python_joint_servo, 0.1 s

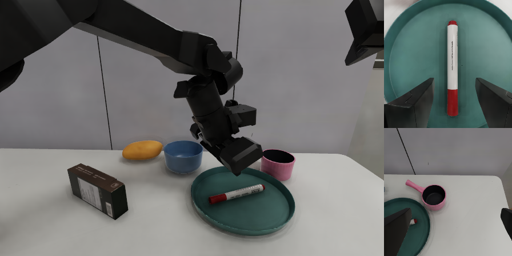R joints -1 70 74 -44 -1 -1, 354 -297 307, 76 0 -65, 0 -100 0, 86. L joints -40 139 124 -53 13 26, 405 -90 87, 14 -40 -91, -93 -36 2, 39. Camera 18 -4 312, 94 -1 -34, 0 -100 1
right.servo_j([-0.016, 1.226, 1.294, -0.771, -0.013, -0.011])
right.gripper.move(0.086)
left.servo_j([-0.690, 2.422, 2.159, -0.932, 0.223, 0.461])
left.gripper.move(0.039)

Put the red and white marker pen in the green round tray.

left.servo_j([-0.683, 2.378, 2.119, -0.938, 0.227, 0.472])
